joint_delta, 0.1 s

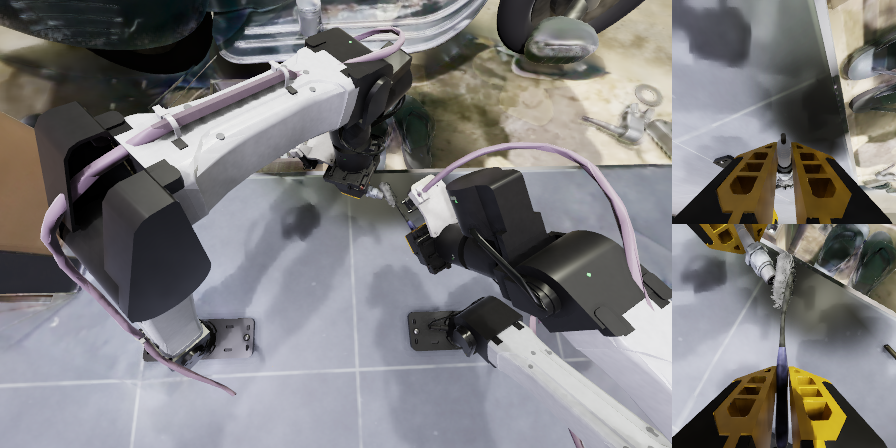R joints 27 45 36 -54 -1 -3, 170 -156 282, 39 23 -89, 51 -86 0, 10. L joints -44 117 101 -71 11 -109, 268 -54 277, -10 -16 -98, 90 -43 -2, 11. Camera 57 2 734, 28 -3 -96, -3 -100 2

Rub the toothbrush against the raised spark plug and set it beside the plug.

R499511503514495499490 L502494492508507502489
